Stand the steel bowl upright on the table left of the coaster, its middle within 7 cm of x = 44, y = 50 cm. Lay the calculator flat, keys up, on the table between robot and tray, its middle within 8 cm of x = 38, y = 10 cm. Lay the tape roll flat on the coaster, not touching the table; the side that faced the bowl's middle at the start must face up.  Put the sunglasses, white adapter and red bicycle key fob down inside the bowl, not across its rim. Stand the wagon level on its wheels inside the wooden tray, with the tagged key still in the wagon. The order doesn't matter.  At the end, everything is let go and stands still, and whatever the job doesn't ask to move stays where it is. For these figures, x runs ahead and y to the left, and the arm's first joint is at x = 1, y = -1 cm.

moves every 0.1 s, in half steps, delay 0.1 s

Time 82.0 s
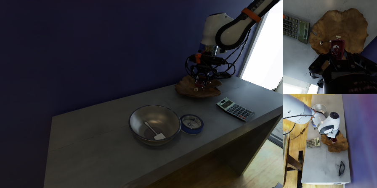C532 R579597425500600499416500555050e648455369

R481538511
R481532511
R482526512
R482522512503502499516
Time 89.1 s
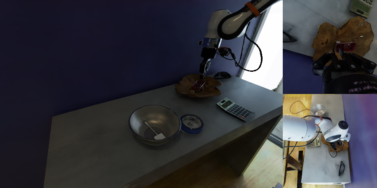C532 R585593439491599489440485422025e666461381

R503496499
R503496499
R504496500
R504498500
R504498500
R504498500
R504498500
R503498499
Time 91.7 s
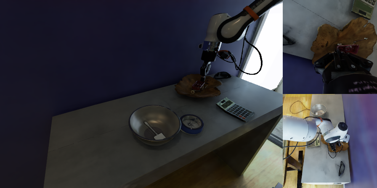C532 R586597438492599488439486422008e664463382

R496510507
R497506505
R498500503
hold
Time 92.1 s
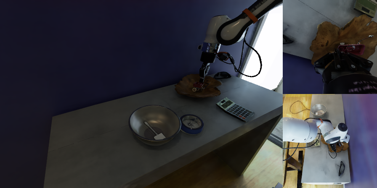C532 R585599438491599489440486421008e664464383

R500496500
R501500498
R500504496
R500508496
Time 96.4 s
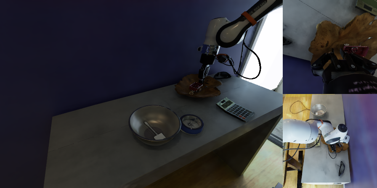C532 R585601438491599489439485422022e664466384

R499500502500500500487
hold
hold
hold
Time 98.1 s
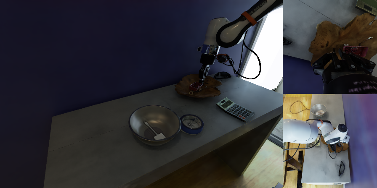C532 R585602438491599489439486422023e664466384

hold
hold
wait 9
R500502500500500500518
R500502500500500500518
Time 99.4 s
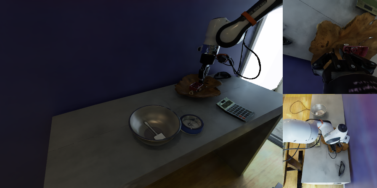C532 R585602438491599489439486422028e664466384

R500502500500500500515
R498502499500500500506
hold
hold
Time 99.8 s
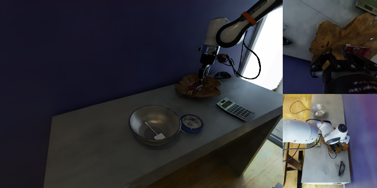C532 R585602438491599489439486422044e664466384

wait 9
R504490505
R510480511504502498500
R509462508506502494500
R508446503508504491500
R501438484509504489500
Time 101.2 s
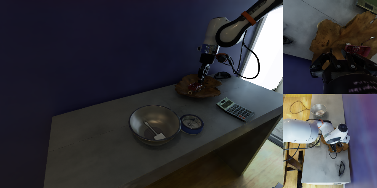C532 R585600440491599490438487422044e663465383

R496436466511504486500
R495446449511504486495
R499458442510504485495
R505470448510504485500
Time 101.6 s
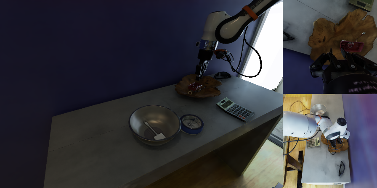C532 R579593436494600495436492423039e660461380

R517478466508504488500
R521486475506502490500
R524490482506502490500
R521492482506502490500
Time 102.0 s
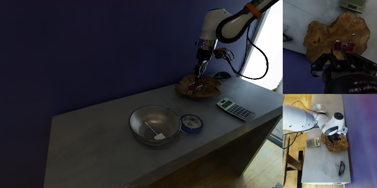C532 R577592432496600497436495424038e658458377

R515492481506502490500
R513490480505502492500
R513488480505502492500
R517488485507502493500
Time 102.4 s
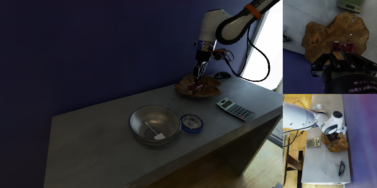C532 R575593430498600498435497424038e656458376

R523488491507502493500
R526488493504502493500
R527488496504502493500
R527488496503502495500
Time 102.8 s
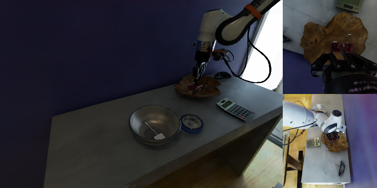C532 R575593429499600499434499424038e655457375

R527488496503500495500
R522488495
R515490495
R509494497
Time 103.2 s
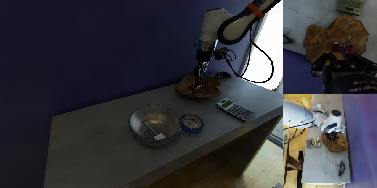C532 R577591429501600500434501425038e656456374

R504498498
hold
R499504502
R496504502
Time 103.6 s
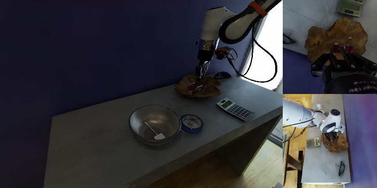C532 R578591428501600501434502425038e656455373

R496504502
R496504502
R496504502
R496504502
R496504502
R496504502
R496504502
R496502502
R496502502
R495500504
R496500502
hold
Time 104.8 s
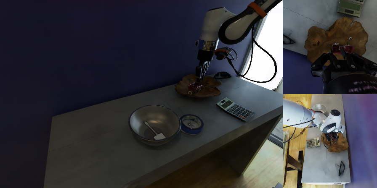C532 R578591428501600501434501425038e656455373

hold
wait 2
R490502489499492509500
R481506481497486515500
R477510476497482519500
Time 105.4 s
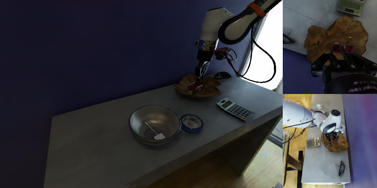C532 R576591428499600501436500423038e656456374

R486510477497484515500
R494512477497488512500
R494512480496490509500
R492512478496490509500
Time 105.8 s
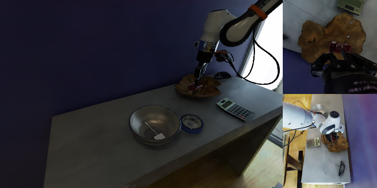C532 R574593426493600499441495420038e657457375

R492512478498490511500
R492512478498490511500
R496512481499492509500
R499508483498494506500
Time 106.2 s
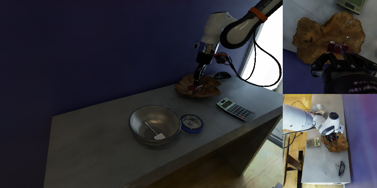C532 R572595425489599498444492418038e658458377

R501502487500496504500
R503500488
R504498491
R505498489
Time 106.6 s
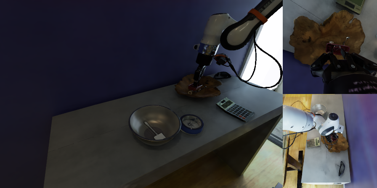C532 R572596424488599498444492417038e658459377

R506498490
R505498492
R506496494
R504496498
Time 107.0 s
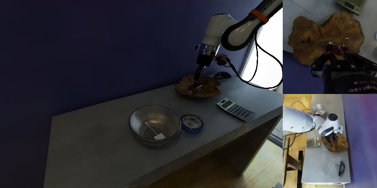C532 R572596423487599498445491417038e659458377

R503494499
R503494499
R503494499
R503496499
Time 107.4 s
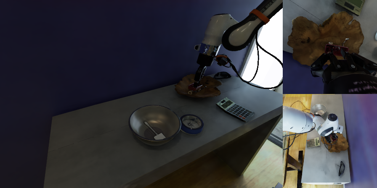C532 R572596423487599498446491417038e659458377

hold
hold
hold
hold
